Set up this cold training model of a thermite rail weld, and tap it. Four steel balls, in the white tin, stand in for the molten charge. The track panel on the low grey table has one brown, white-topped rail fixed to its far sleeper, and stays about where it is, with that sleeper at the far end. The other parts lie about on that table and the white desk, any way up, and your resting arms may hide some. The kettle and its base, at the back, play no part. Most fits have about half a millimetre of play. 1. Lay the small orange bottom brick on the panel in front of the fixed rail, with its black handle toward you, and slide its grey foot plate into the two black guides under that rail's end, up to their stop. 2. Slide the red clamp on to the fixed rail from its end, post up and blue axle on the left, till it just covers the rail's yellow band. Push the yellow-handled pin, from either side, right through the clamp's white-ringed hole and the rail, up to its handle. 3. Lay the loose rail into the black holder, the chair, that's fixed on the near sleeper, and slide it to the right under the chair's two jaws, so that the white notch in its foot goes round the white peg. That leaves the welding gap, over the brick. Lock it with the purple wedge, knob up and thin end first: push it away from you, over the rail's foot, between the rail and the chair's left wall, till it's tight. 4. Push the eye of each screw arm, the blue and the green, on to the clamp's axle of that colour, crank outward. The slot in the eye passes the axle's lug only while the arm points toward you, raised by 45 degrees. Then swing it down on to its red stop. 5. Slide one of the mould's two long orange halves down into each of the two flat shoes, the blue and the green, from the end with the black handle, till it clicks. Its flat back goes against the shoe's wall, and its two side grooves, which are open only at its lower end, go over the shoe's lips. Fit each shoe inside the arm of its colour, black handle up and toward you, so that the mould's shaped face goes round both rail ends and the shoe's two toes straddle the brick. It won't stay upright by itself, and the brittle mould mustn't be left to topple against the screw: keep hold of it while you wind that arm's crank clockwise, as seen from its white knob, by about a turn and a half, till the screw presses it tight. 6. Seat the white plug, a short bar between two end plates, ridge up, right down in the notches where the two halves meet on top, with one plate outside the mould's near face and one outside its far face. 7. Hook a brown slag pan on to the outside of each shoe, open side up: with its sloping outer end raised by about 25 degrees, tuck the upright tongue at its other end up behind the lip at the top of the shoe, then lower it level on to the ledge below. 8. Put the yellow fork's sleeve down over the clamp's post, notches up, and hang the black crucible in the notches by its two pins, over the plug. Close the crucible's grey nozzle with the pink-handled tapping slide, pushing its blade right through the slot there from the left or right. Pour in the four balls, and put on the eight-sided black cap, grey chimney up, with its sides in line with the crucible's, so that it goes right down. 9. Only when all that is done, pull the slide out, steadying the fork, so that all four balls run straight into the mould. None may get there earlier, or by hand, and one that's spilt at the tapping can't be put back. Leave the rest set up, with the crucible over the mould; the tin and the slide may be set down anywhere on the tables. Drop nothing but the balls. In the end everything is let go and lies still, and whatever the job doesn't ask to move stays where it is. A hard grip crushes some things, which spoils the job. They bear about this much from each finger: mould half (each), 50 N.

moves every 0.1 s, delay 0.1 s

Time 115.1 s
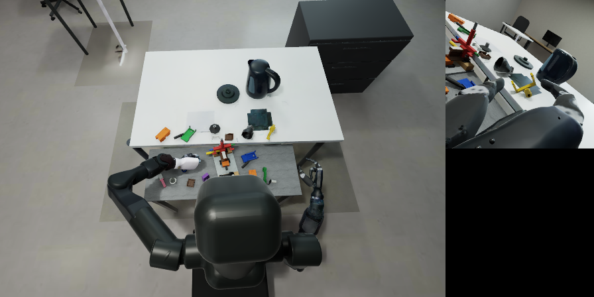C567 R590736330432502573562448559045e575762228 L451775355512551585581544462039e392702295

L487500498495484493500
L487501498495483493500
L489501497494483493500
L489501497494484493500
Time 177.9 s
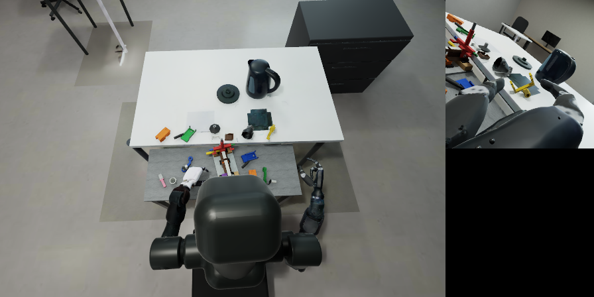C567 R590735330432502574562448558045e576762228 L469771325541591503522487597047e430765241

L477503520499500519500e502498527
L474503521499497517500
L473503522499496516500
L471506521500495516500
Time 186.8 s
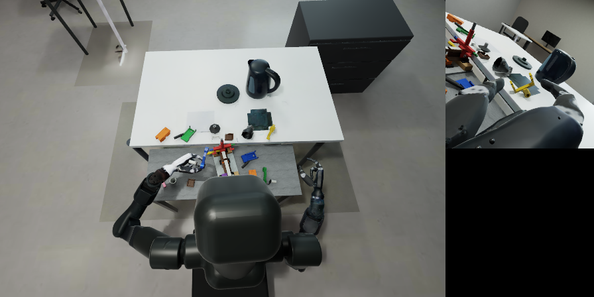C567 R590735330432502574562448558045e576762228 L468731328593522470530499595030e389738259

L499520515484490496490e490484506
L499522514484491497490e491485508
L500521513484491497490
L502521512483492497490
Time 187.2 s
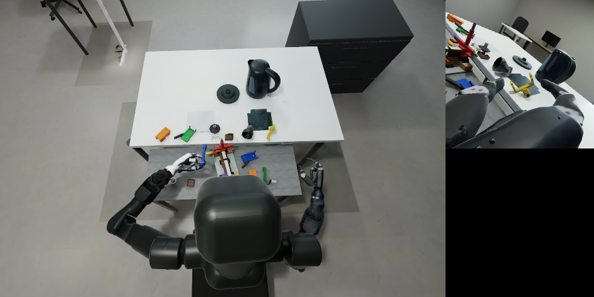C567 R590735330432502574562448558045e576762228 L468737333598508480518519597030e386733261

L504523510482493497490e499490514
L506524510482494499490
L506524510483494500490
L508523509483495501490
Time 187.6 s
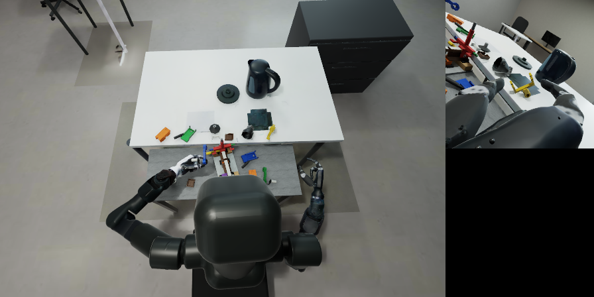C567 R590735330432502574562448558045e576762228 L469745337599498489511541590030e386730266

L508524508482495502490e503485524
L507524507482496503490
L506522507483496504490
L502521508483495506490e504479527
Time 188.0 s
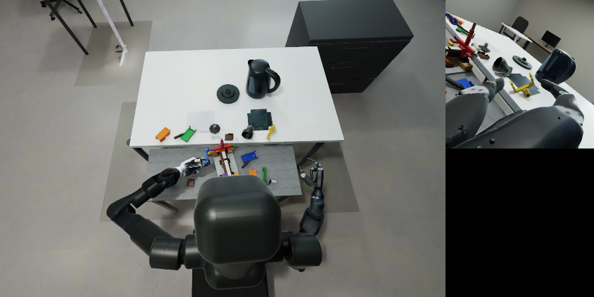C567 R590735330432502574562448558045e576762228 L472754340600496497505564577030e387725274

L500520507485496507490e504477526
L499513506492498506490
L495509508494497506490
L495510506493496506490
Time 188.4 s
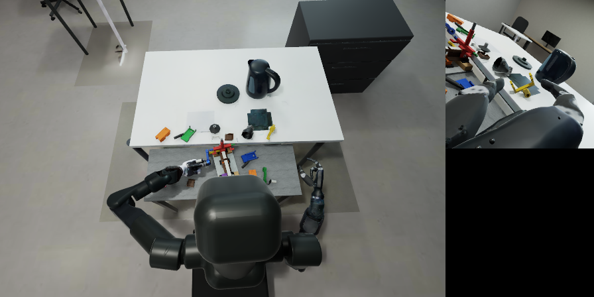C567 R590735330432502574562448558045e576762228 L472760341600501503497577564030e388719282

L496511504493497506490e503483516
L498508502495499504490e503482515
L501504504
L503501505
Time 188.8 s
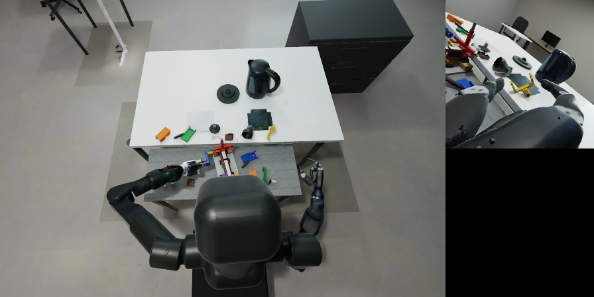C567 R590735330432502574562448558045e576762228 L471764342600507505491582557030e389715286

L507501504
L508502502e506488513
L507502501e506484515
L503501500
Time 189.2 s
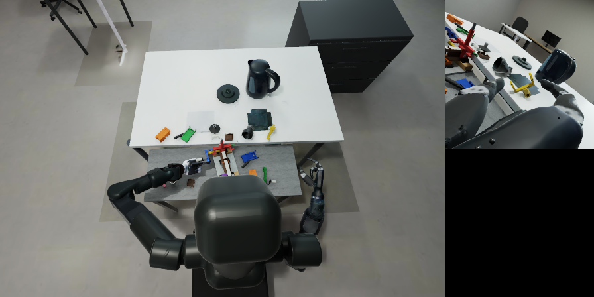C567 R590735330432502574562448558045e576762228 L472764344599508507489582557030e390712289

hold
hold
hold
hold
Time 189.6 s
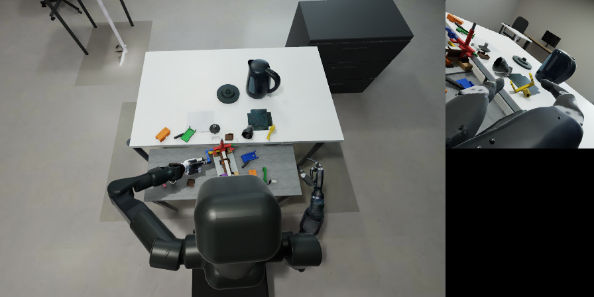C567 R590735330432502574562448558045e576762228 L473764344599509507489581557030e390710291

hold
L502500503
L504498504501500500490
L506498504
L506499504502500500490e506489511
L504500503e505488510
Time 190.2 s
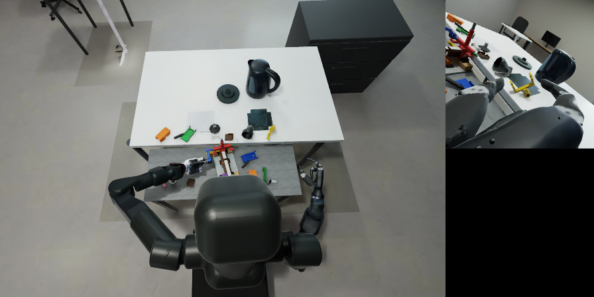C567 R590735330432502574562448558045e576762228 L474763345599508507490581558030e391709292

hold
hold
hold
hold
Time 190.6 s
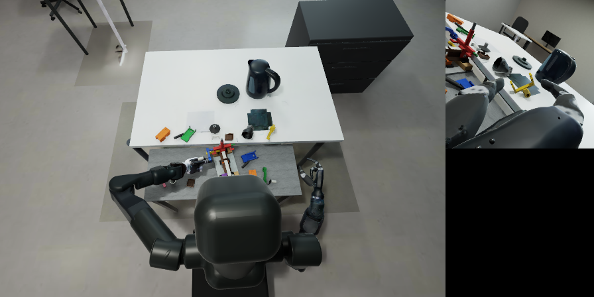C567 R590735330432502574562448558045e576762228 L474763345599509507489580558030e392707294

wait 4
L499499499
L498498498499499500490
L498498499
L499499499e500493503
Le500493503
hold
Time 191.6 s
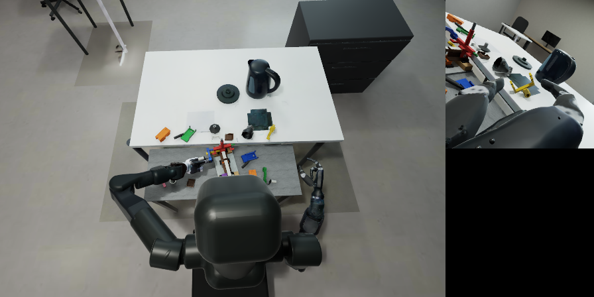C567 R590735330432502574562448558045e576762228 L475763345599508508489581558030e392706295

hold
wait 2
L501502501
L502504502
L504502503
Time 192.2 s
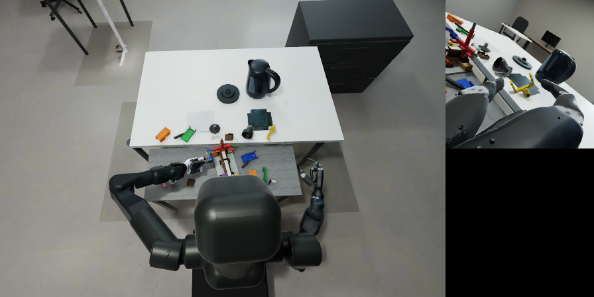C567 R590735330432502574562448558045e576762228 L475763345599508508489581558030e393705295

L505499504e506494507
L507498503e507493508
L507498503
L506499502
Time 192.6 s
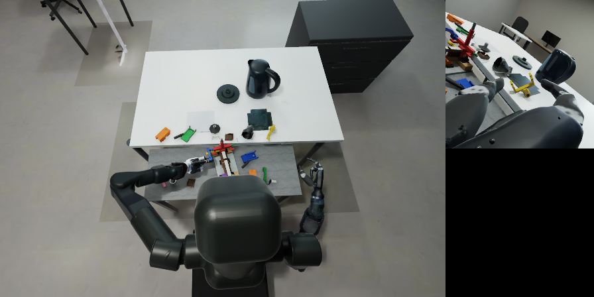C567 R590735330432502574562448558045e576762228 L476763346599509508488581557030e394704297

L506500502
L504501501
L503500501
L502500501
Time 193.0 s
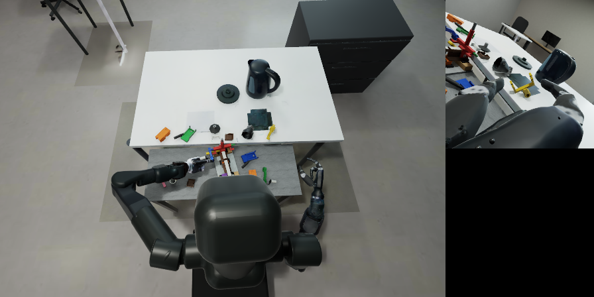C567 R590735330432502574562448558045e576762228 L477763346599508507489581557030e395704298

L502500501
hold
hold
hold
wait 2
